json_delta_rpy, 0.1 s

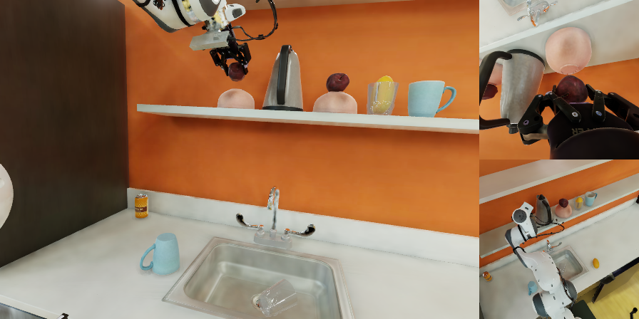R 761 -95 750, 68 -19 -71, 26 97 0, 72. Camera -90 -349 576, 95 25 -16, 27 -96 5

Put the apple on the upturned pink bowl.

{"arm": {"position": {"x": 2.3, "y": -0.1, "z": -5.4}, "grip": 0.37}}
